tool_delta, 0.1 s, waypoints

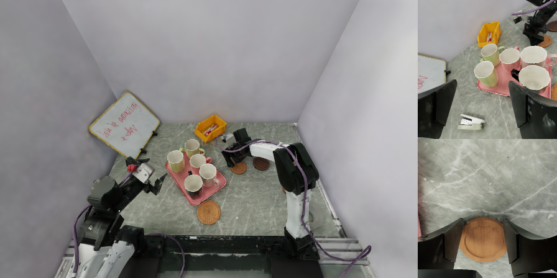R 124 798 540, -36 84 40, 75 0 67, 66. L -207 548 341, 51 8 85, 79 34 -51, 87. Camera 816, -1 75 66, 100 1 0

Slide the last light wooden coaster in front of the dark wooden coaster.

R464501489501496499499 L500500500500500500500
